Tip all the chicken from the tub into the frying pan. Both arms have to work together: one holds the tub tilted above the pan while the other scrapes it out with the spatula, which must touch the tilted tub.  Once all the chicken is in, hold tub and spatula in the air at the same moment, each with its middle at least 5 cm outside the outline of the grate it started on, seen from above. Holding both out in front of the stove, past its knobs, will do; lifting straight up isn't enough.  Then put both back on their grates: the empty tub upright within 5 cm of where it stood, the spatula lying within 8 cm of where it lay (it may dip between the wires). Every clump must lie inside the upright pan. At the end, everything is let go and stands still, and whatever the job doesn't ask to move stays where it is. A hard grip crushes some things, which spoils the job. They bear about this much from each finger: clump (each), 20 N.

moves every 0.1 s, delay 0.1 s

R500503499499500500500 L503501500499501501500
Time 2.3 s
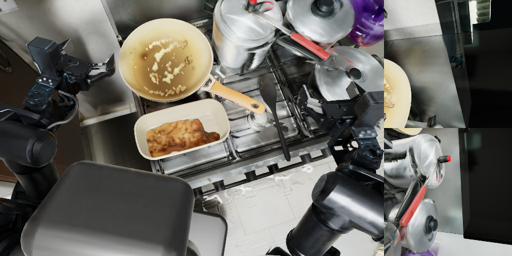C573 R579642325494526596600499506107e555672214 L441642351532526591594502467106e408675246

R499506497498499500500 L507502500
R498514493494498499460 L516505500497502502460
R498521491491498499460 L523508500494503503460
R497525489489498498460 L530508500494505503460e505496525
R495528487488498498460e517492486 L534508501494505504460e503495525
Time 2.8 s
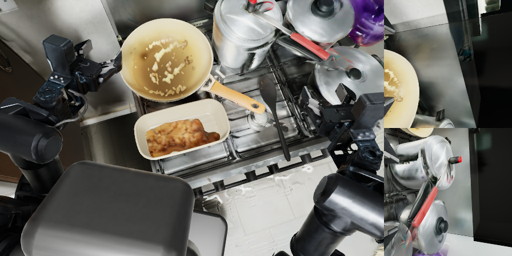C573 R579648322493534594600499508074e558671212 L448646350534533588593503463072e410674251

R494528487487497498470 L531511501494504505460
R496529487487497498481 L532510501494505504470
R495527488489497499493 L530512502494504505485
R495529488489497499500 L530512503494504505495
R496528489490497498500 L533513500493506505500e500487528
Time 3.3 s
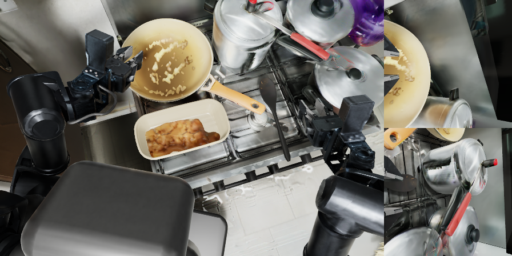C573 R577662316490553584599499512037e565667206 L465652350537546581589505456024e409670264

R497526489491496498500 L532513499493507506500e501486529
R497525489492496499500 L531513499492507506500
R498524490492497499500 L532513497492508506500
R498522491493497499500 L531513495491510507500e504481529
R498520491494497499500 L529513493490511507500e502478531
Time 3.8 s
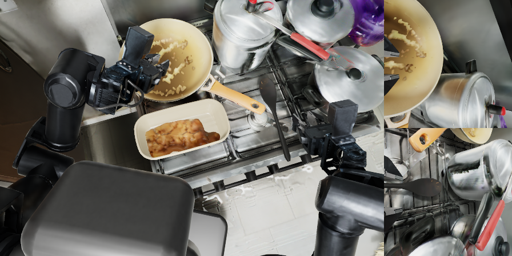C573 R576673311487564575598499517037e569664201 L481660347542561567582506443023e412663277

R498519492494497499500 L524512494490511508500
R498518492494497499500e510492494 L522511492490512508500
R498516493494498499500e510492495 L519510490490513508500e497470530
R498515493494499498500 L514510490490513509500e495466530
R497514493495499499500 L509509491490514509500
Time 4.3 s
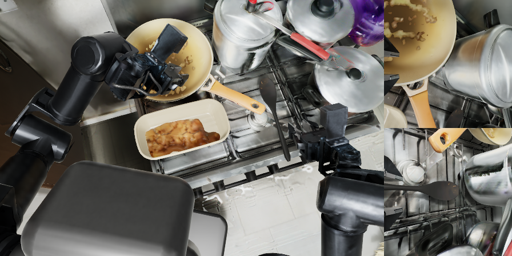C573 R576681307486572568598499521037e573661199 L494667341546578543566502425023e413651292

R496514493495499499500 L509508489490514508500
R497513493495500499500 L507507490491514508500
R496512494495500499500 L506507490491514508500e498457524
R496510495495500499500 L503506493492513507500
R496509496495500499500 L502505494493511507500
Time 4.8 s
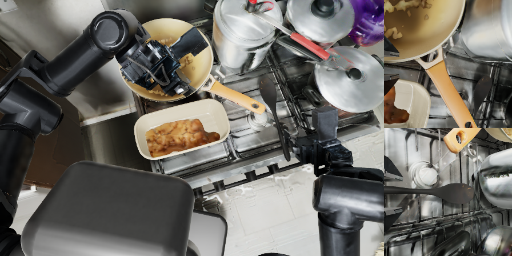C573 R574687304487577562598499521037e574660199 L499672334543589513544492411023e413633304

R498505498497500499500 L501502497497506504500
R497504498497501500500 L503503498498506503500
R497504497497501500500 L504505495496507503500e505480507
R496503499498500500500e504498503 L503503496497506503500e505479507
R496504499497500499500e507495503 L502503499498505503500
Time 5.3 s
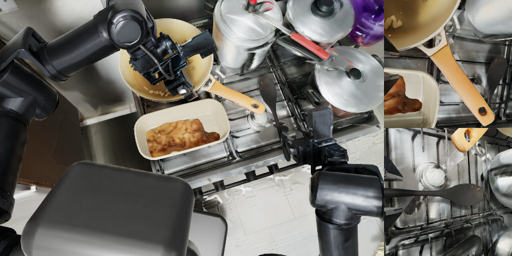C573 R573690302488581557598500520037e575660201 L500674331538592499532486406023e415623308

R500503498497501499500 L503504498497505503500
R501502498498502499500 L504503497497505502500
R504501498498502499500 L503502498498504501500e502481504
R503500499 L503502499499503501500e500478504
R504499500499501499500 L498501503
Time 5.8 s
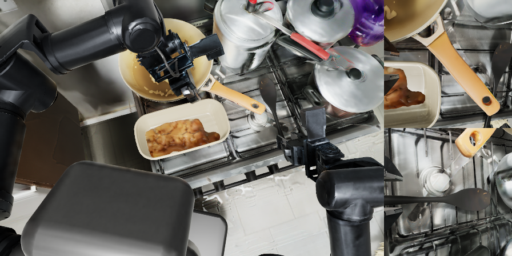C573 R571692301489583554598501519037e579657202 L502676329536593491525481405023e418616310

R502500500e508493500 L498500502
R504499501
R504499501 Le499492501
R502499500 Le499492501
R502499500 L498500502
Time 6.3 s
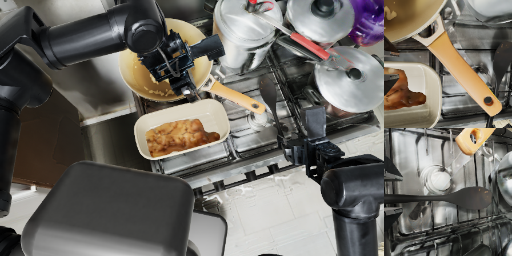C573 R572692301490584553598500518037e581655202 L502676329534593491524482405023e418612311

hold
hold
hold
hold
hold
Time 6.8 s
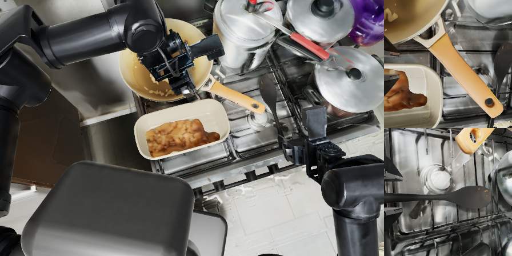C573 R572692301490584553598500518037e581655202 L502676329534594491524482405023e418612311

hold
hold
L501503500
L501506500
L502513499
L503519497499499501500e503496501
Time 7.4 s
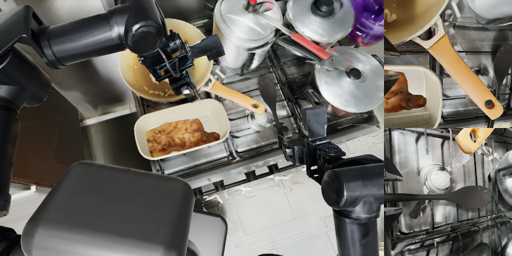C573 R572692301490584553598500518037e581655202 L502677330534594492524483405023e418612311

L504521494e503496501
L500520498
L502516496
L502513493
L502508494
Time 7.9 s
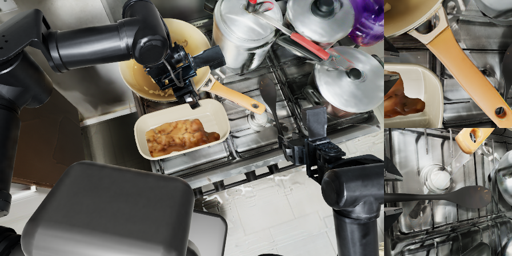C573 R572692301490584553598500518037e581655202 L504686328534594492525482405023e419613311

L501505496e500496501
L501503498500500500476e500494501
L499501500501500501476
L500500500500500500487
hold
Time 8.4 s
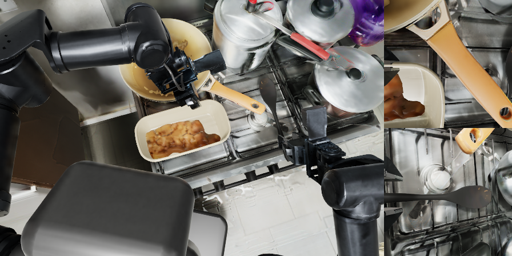C573 R572692301490584553598500518037e581655202 L504688327533594492526483405002e419612311

hold
hold
L500498499
L499496499
L499486499503499500498
L499476499506498499498
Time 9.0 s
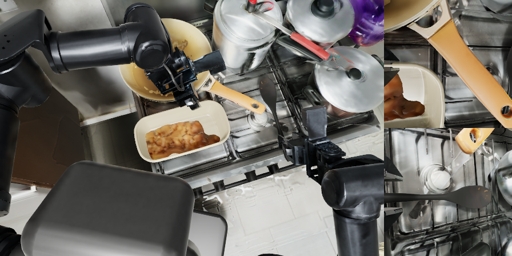C573 R572692301490584553598500518037e581655202 L503687326533594492526483405002e418612311

L501463502509497498498
L499456505512496498498
L500459507512496498498
L500467507510497498498
L500481505506499498498e494484500
